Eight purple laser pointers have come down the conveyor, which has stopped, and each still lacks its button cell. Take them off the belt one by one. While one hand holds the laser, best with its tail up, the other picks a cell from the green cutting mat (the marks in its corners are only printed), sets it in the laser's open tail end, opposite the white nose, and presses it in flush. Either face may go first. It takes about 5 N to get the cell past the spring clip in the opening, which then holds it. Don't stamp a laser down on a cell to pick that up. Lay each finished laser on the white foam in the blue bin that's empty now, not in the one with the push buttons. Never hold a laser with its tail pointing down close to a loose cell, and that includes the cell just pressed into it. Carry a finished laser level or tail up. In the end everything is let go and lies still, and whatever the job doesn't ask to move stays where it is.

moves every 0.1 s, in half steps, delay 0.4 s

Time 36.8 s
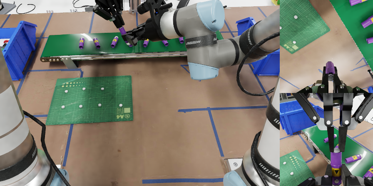C550 R484610406427550546553500584018 L482602407542587473554500584010

L498496499500500500507
R500504500 L493490503
R500504500 L488490506
R500504500 L485490511
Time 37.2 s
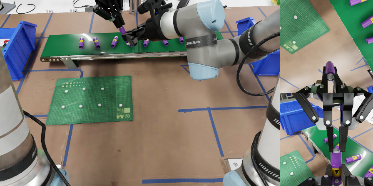C550 R484610406427550546553500585018 L482602407542587473554500584017

R500504500 L486492510500500500481
R501504498 L489494509500500500481
L494500505500500500481
L496502502
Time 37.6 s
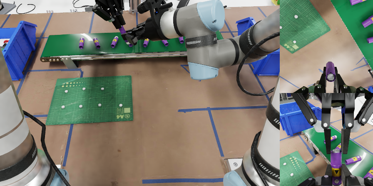C550 R484610406427550546553499585018 L482601407542586473554500584019

L500506500500500500490
L501510498
L504512498
L504512498
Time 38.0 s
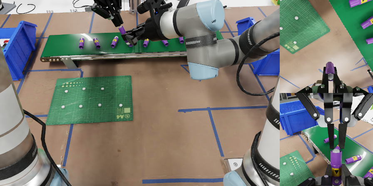C550 R484610406427550546553500585018 L481601408542586473554500584005

L504510498
L504506498
L501504498
hold
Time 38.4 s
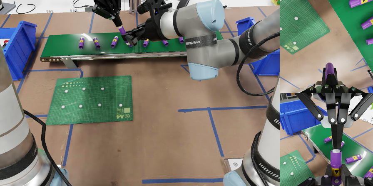C550 R484610406427550546553500585018 L481602408542586473554500584000

hold
hold
hold
hold
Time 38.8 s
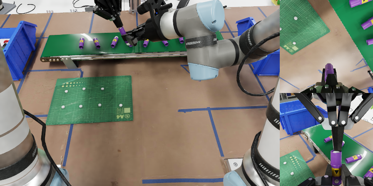C550 R484610406427550546553500585018 L482603408542586473554500584000

L494492501
L491482503
R514498505499500497490 L485478507
R530500506499498494490 L483476510
R574504512497496483490 L475470515
R613508515495494475490 L470466518
R663510520493490464490 L469472510503500502500
R700512524491488457490 L471478504504500505500
R726512525490486452490 L479494485506500509500
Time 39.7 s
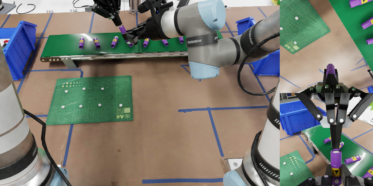C550 R485609406427550546553499585018 L481601408542586472554500584000

R740512525488484448490 L487506469508500513500
R748510525488482448490 L496528446512500518500
R750508525485480448490 L507542427514500522500
R751508523485478448490 L512558406518500527500
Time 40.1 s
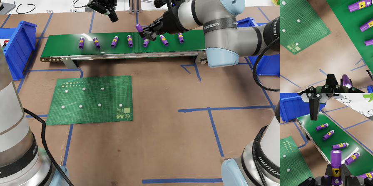C550 R503610409433560543549493587018 L477598409542587473554500584000

R753508521484478450490 L515568391521500529500
R754506522484476450490 L518576379522500532500
R754506522481476450490 L517582373523500533500
R754506522481474450490 L518586372523500533500
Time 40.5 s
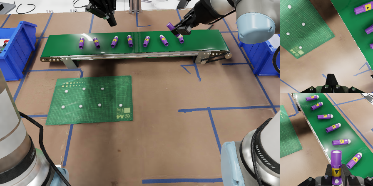C550 R532611414445576536541487590018 L477601404536590477554501584000

R754506522478474451490 L518590372523500533500
R754508522477474452490 L516598378522500532500
R755506525477474452490 L516606385520500531500
R755510525476472454490 L513614400518500527500
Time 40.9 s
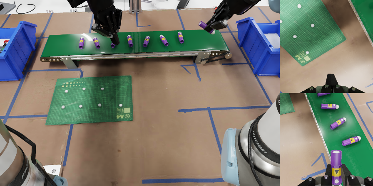C550 R562611418460588527529484594018 L479610390524596484554500584000

R753510524475472456490 L511620413516500523500
R731536521475474459490 L507616434512500518500
R709562518476478464490 L505614450510500514500
R661614514480482472490 L504600466506500509500
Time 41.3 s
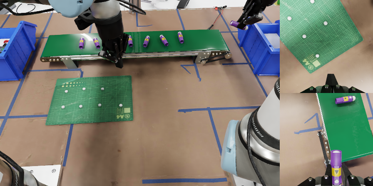C550 R593611421477596516516487598018 L481622375510599493554500584000

R618658509485488480490 L501586477505500506500
R575682503489492488490 L500566486
R543694498493496493490 L500550493
R522672493495498497490 L499532497
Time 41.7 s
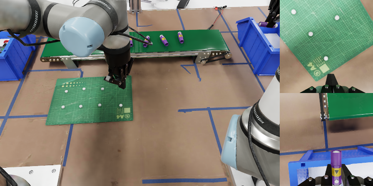C550 R621614425493600506503495600018 L483636366502600498554500584000

R510646492 L498518499
R503612492 L498510499
R501586491 L497504501
R498558492
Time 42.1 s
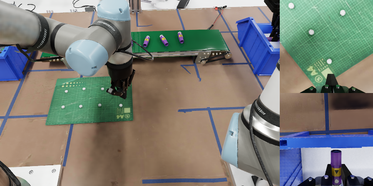C550 R632634427499600501499499600018 L483645364500600500554500584000

R498538492
R498524492497500501515 L499500502500500500526
R500514493497500501515 L499500502500500500526
R500510493497500501515 L500498500500500500526
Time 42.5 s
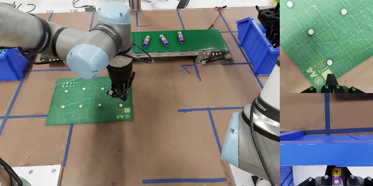C550 R633648427500600501499499600018 L483646364500600500554500584000

R500508493497500501515 L500498500500500500526
R499504494497500501509 L500498500500498500516
R501502496
hold
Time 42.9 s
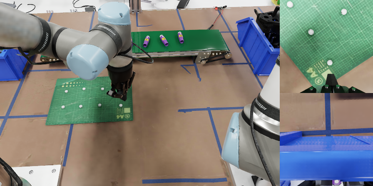C550 R633651426500600501499499600021 L483646364500600500554500584005

hold
hold
R501498503
R501498503
